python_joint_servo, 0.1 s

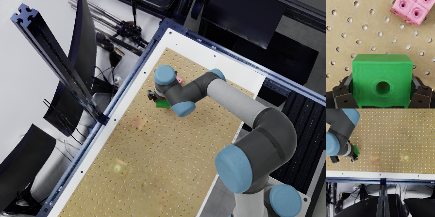R joints -210 -63 103 -130 -90 37, 581 -175 64, 0 1 -100, -92 -40 0, 59. Camera 375 231 1387, 14 -27 -95, -88 -47 1
arm.servo_j([-3.658, -1.099, 1.800, -2.270, -1.567, 0.647])
arm.gripper.move(0.059)

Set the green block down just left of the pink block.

arm.servo_j([-3.658, -1.082, 1.807, -2.294, -1.568, 0.646])
arm.gripper.move(0.019)
